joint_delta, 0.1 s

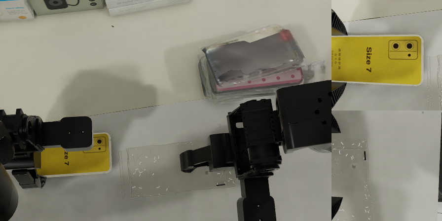R joints -35 -43 72 -109 54 -24 68, 264 -70 32, 0 18 -98, 4 98 18, 94. L joints -27 55 -64 -116 -32 52 -70, 326 245 26, -1 0 -100, -100 8 1, 75. Camera 156 34 889, 25 -4 -97, -15 -99 0

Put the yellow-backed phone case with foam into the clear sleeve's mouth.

L524520505468499515513485
